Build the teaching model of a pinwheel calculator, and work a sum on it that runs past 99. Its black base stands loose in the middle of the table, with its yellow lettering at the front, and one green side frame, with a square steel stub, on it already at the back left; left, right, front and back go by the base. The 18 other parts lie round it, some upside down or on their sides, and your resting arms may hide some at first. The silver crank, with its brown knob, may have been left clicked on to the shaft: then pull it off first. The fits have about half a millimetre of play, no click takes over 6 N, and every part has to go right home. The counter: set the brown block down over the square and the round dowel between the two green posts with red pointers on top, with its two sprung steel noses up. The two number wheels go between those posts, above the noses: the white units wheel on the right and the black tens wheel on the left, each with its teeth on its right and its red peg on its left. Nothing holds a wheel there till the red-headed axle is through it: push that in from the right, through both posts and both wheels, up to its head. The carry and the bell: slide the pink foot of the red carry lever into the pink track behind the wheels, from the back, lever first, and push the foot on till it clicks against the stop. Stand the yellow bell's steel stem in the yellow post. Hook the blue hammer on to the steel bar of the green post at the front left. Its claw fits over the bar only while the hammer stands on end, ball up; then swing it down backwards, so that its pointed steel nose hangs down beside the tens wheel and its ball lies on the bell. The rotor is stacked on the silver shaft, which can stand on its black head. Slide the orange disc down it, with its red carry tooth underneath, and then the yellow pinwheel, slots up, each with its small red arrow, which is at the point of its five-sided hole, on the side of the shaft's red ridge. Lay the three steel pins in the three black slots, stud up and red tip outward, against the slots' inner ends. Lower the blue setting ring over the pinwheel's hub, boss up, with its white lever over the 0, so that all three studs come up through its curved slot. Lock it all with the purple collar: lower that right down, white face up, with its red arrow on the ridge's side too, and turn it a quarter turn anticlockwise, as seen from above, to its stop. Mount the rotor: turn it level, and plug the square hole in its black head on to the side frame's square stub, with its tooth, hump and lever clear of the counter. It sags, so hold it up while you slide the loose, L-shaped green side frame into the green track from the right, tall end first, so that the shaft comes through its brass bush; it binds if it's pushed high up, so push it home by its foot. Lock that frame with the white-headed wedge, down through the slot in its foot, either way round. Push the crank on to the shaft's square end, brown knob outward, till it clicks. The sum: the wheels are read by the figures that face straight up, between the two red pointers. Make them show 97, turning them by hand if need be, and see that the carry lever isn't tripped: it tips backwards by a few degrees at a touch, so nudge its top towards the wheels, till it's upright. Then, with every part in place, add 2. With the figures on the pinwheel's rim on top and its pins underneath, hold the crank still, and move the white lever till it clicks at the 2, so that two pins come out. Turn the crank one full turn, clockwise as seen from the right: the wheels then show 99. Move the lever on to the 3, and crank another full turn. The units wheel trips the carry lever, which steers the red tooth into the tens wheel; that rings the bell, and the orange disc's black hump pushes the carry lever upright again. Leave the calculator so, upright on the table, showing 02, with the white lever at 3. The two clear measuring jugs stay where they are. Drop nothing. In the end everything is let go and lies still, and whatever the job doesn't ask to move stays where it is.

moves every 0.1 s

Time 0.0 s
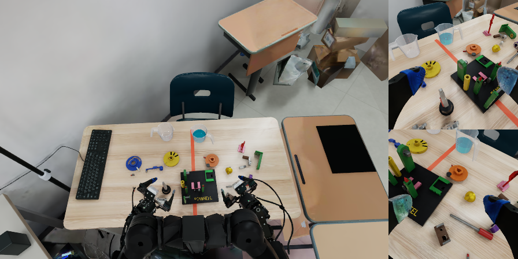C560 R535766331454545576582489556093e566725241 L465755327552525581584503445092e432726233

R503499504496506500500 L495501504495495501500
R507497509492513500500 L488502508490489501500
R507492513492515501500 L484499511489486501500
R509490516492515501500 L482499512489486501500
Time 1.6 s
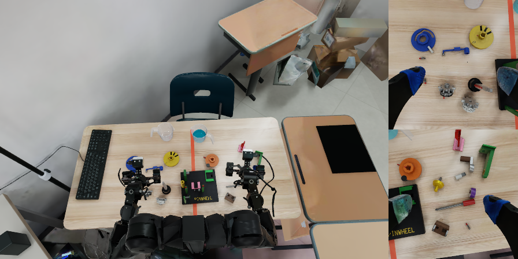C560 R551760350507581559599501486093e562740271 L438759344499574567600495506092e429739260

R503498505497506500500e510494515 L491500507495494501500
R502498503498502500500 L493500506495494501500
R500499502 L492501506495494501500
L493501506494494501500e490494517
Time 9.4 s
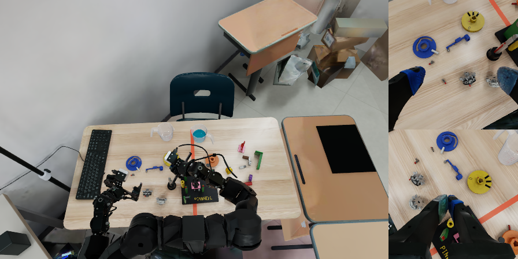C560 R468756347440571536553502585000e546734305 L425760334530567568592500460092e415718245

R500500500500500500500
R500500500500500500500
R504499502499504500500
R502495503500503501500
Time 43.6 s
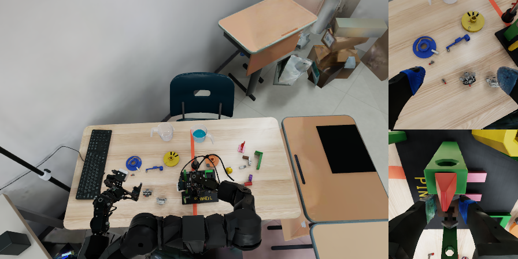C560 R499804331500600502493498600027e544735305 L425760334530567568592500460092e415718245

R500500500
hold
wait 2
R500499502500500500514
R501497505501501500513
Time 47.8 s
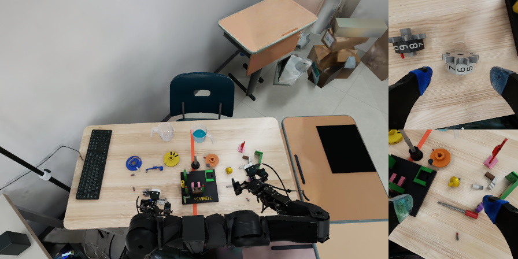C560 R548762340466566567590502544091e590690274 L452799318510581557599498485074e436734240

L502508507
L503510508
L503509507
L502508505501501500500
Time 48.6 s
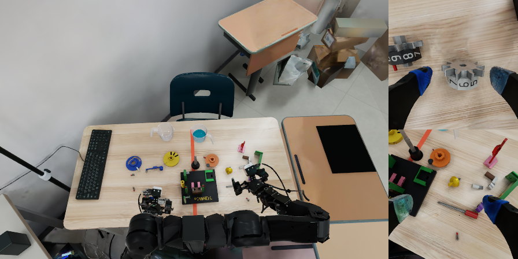C560 R548762340466566567590502544091e590690274 L452804322509581558599499485074e438738244

L502506503
L502504502
L502502500
L502500500500500499469
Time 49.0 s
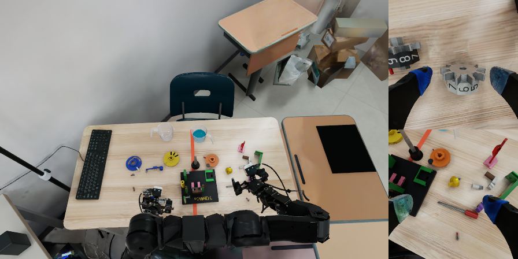C560 R548762340466566567590502544091e590690274 L452806323509581558599499485068e438739245

L501500500500500499469
L501500500500500499482
L501500500500500500488
L500501500500500500488
L500500500500500499488
hold
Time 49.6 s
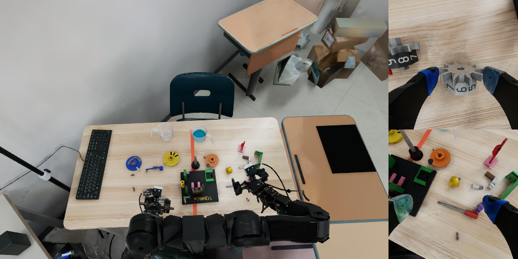C560 R548762340466566567590502544091e590690274 L453806323510581558599499485056e438739245

hold
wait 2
L500489499
L499477500500501501490
L495471503502507505490
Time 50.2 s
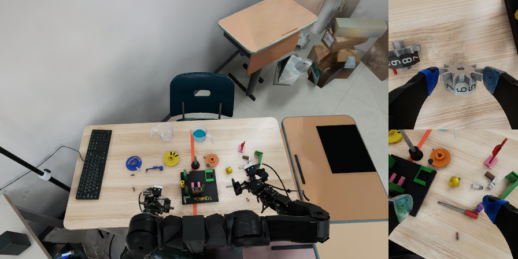C560 R548762340466566567590502544091e590690274 L453801323511581557598499483056e437737244

L490473504504513509490
L493474505504517511490
L498474505504518512490
L509470508505521514490
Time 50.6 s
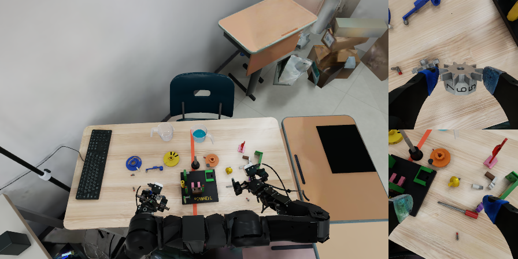C560 R548762340466566567590502544091e590690274 L450791325511580559591516461056e429734245

L518469508505524515490
L534469511506527515490
L542469514506527516490
L551474514506526514490
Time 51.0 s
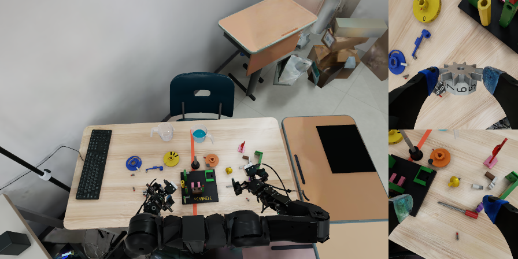C560 R548762340466566567590502544091e590690274 L462781328513580558565537433056e427735252

L554477515507524512490
L552484512505521510490
L550488511505519509490
L546493509505517509490
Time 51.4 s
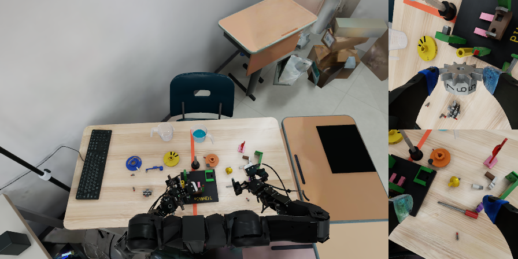C560 R548762340466566567590502544091e590690274 L482776331518579559536550421056e435742263

L544497507504516509490
L544501507503516509490
L544503507504516509490
L531512504503511506490
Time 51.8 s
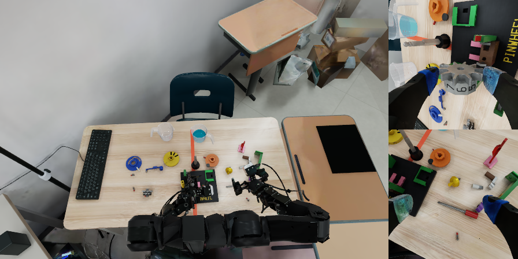C560 R548762340466566567590502544091e590690274 L499777333521579558512557419056e444746272

L518521502501505503490
L508527501e500499509
L506528501e500499507
L503516501
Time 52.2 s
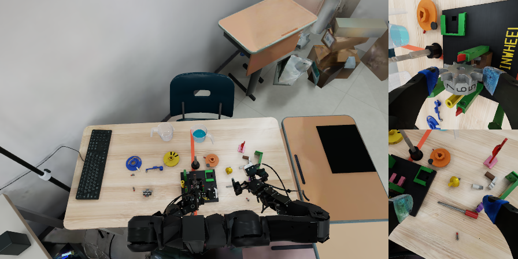C560 R548762340466566567590502544091e590690274 L502787333521580557508557418056e446747275

L499506500
L502498501
L502498501
L502498501
L502497501
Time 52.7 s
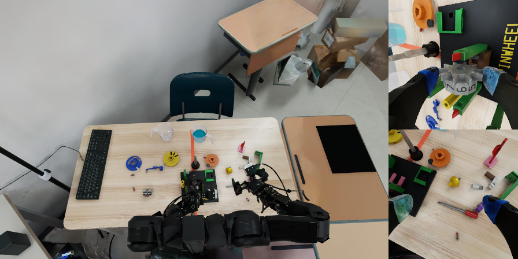C560 R548762340466566567590502544091e590690274 L502788333520580557508557418056e446747275

L501498501
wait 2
L501498501
L502497501501501499490
L502497501
L501498501501501500490
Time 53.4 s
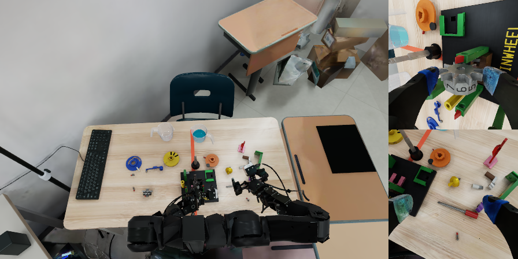C560 R548762340466566567590502544091e590690274 L503787334521579558508558419056e446747275

hold
hold
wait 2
L501502500
L502504500
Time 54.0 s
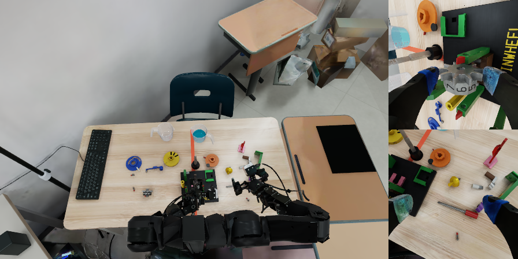C560 R548762340466566567590502544091e590690274 L504787334522578558507558419056e446747275

L501506500
L501507500
L502506500
L502506500
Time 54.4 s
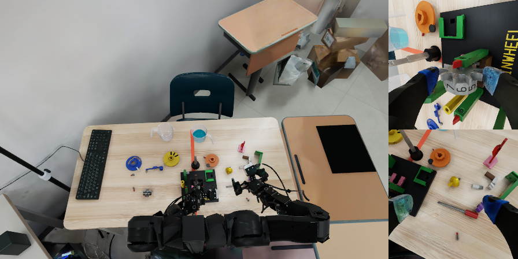C560 R548762340466566567590502544091e590690274 L504789334522578558507558419056e446747275

L502504500
L500503500
hold
hold
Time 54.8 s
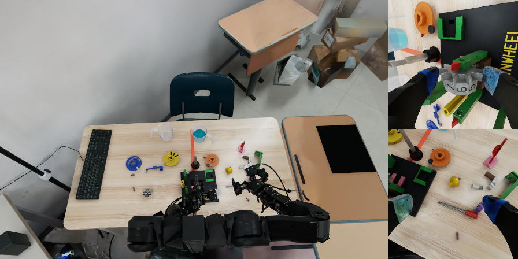C560 R548762340466566567590502544091e590690274 L505790334522578558507558419056e447747275

R501503500497507501460
R503506501493514503460
R502507501492518504460
R501508501492519505469
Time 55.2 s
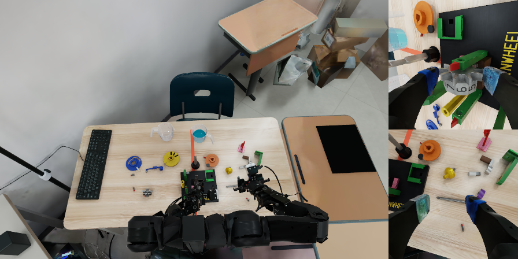C560 R551767339479573565597508523039e590693274 L505790334522578558507558419056e447747275

R502509503491522506482
R504511504490525506494
R505515502488527507500
R508517501487529508500
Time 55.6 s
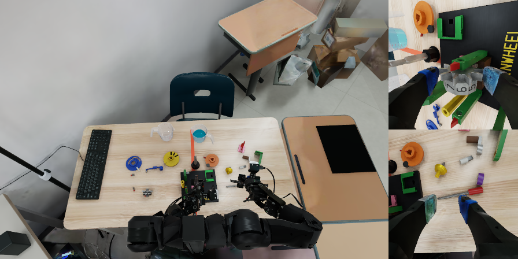C560 R554772340495582557597517485028e588706271 L505790334522578558507558419056e447747275

R510519502487530508500
R512519506490527511500
R506510504493518504500
R507512502491521501500e416587484
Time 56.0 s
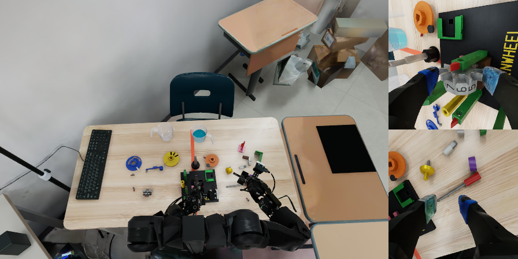C560 R557778341500588548587524457028e583718269 L505790334522578558507558419056e447747275

R506517501486529502500e393596495
R512529494480542508500e387579513
R515537488477547511500
R503537490480539514500
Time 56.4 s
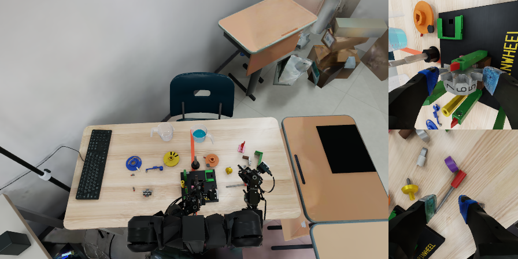C560 R563787342514595527558514420028e549745274 L505790334522578558507558419056e447747275

R497528498487527512500
R503519502491521507500
R502517501492519506500
R498518501493518507500
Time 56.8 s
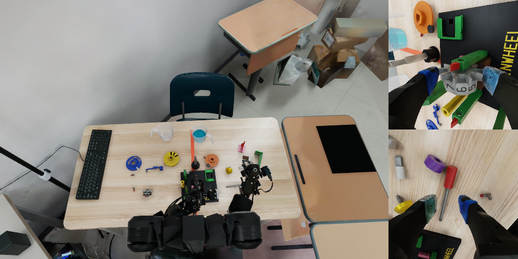C560 R565795342510599510530507405028e536745287 L505790334522578558507558419056e447747275

R499518502493518506500
R499519501493515505500
R496521502495513505500
R495513501497507503500
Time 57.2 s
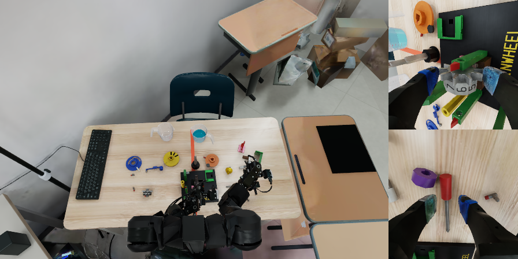C560 R567802342507600501510500401028e531740298 L505790334522578558507558419056e447747275

R494504501499502503500
R496500502
R498499502
R498499502
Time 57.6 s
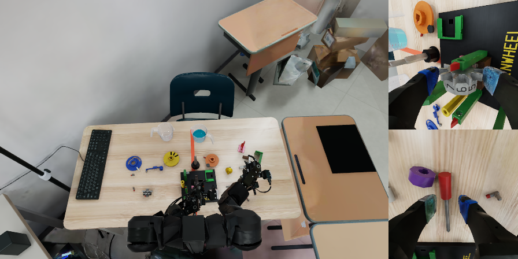C560 R566803342506600500509499400028e530740299 L505790334522578558507558419056e447747275

R498499502
hold
hold
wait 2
R499505500
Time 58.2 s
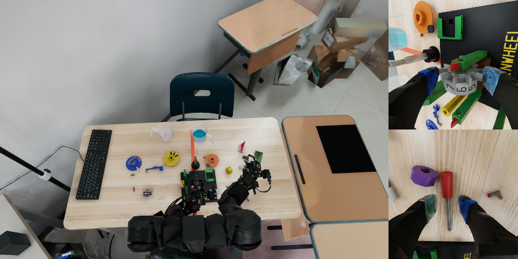C560 R566803342506600500509500400028e530739299 L505790334522578558507558419056e447747275

R497511501
R498508500
R499507500
R501508501e498495507
